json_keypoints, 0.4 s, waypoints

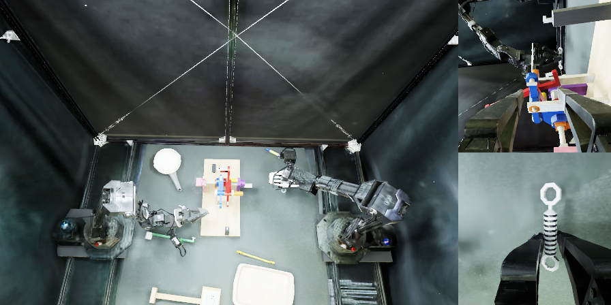R 216 -245 51, 24 -3 -97, -5 -100 2, 13. L 71 78 114, 15 -99 4, 9 -2 -100, 39. Camera -218 11 1249, 43 -1 -90, 2 -100 2
{"right": {"points": [186.7, -242.3, 167.4, 216.5, -228.9, 50.8, 215.0, -261.9, 51.3]}, "left": {"points": [52.5, 196.6, 110.1, 73.3, 77.4, 84.9, 67.8, 78.7, 144.0]}}

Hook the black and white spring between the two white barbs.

{"right": {"points": [188.0, -240.1, 173.2, 218.4, -231.3, 57.0, 217.6, -251.3, 57.0]}, "left": {"points": [52.2, 196.6, 110.2, 73.3, 77.4, 84.4, 67.7, 78.7, 144.5]}}
